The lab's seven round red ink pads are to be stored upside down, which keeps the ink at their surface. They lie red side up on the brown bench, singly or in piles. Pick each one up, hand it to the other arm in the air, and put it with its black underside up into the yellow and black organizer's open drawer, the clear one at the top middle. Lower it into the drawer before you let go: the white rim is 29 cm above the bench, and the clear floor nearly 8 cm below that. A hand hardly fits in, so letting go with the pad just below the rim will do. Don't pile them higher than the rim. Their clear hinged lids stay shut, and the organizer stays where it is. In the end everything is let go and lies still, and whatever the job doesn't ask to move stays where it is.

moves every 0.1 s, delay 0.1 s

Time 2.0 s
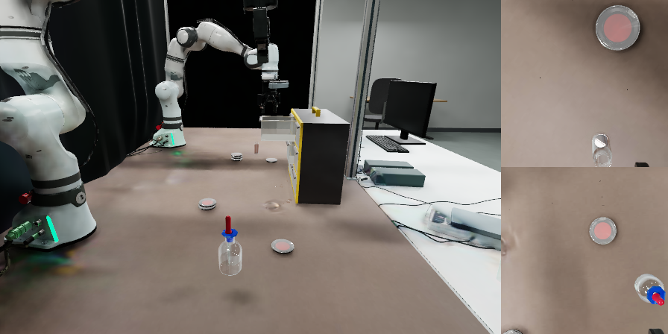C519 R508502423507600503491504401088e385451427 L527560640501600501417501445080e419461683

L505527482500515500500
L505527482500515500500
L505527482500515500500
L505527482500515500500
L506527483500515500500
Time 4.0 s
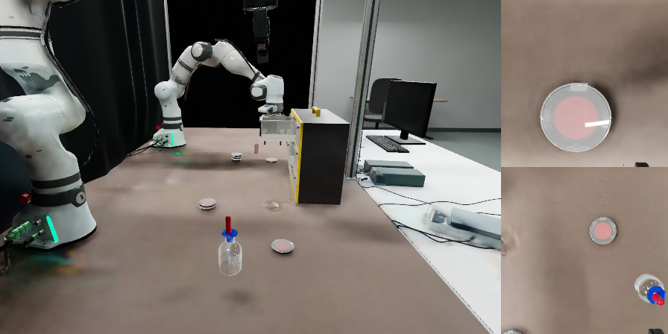C519 R508502423507600503491504401088e385451427 L531598616499600500400499508080e440481674

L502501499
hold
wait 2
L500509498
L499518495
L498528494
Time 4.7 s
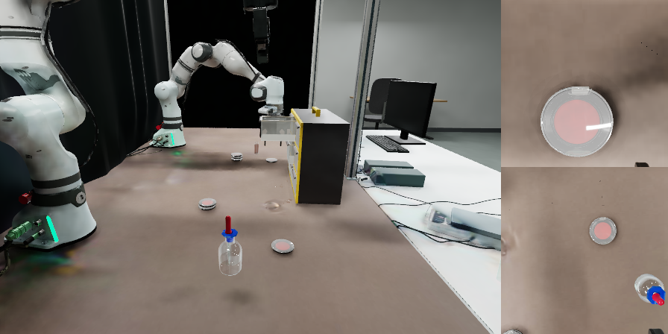C519 R508502423507600503491504401088e385451427 L531601615499600500400499508080e440482674

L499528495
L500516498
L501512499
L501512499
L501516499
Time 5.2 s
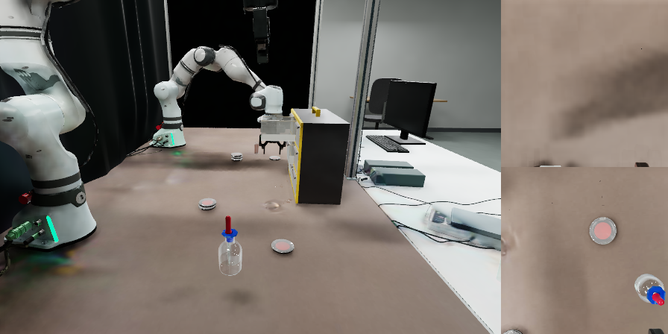C519 R508502423507600503491504401088e385451427 L530611614499600500400499508080e443487672

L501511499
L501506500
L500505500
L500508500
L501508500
